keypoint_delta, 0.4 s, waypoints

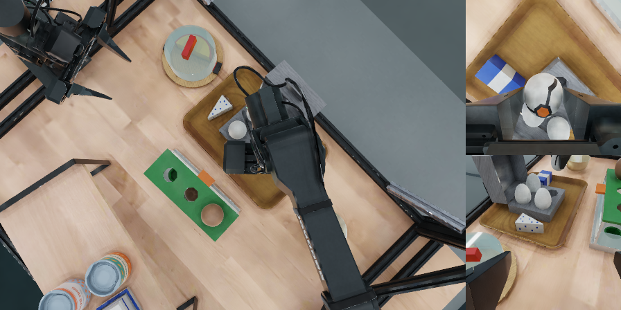R -230 570 190, 80 47 -38, -43 0 -90, 79. L 75 629 28, 0 100 0, -100 0 4, 43. Camera 732, 0 100 7, 100 0 0

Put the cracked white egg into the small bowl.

R500500500502499504498499496 L597502386507500498493500498
